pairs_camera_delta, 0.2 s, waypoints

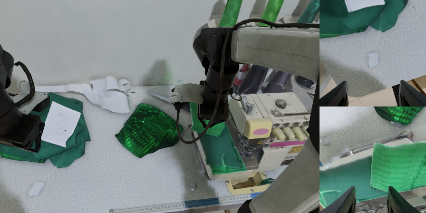R 123 32 628, -3 60 80, 11 -79 60, 34. L -308 86 551, -8 60 79, 97 23 -8, 55. Camera 656, 10 -67 -73

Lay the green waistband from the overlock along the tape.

R: position x=+12 y=+16 z=-20 rotation rx=+2.5 ry=+0.0 rz=+0.9 grip=-1 | L: position x=+0 y=+0 z=+0 grip=+1
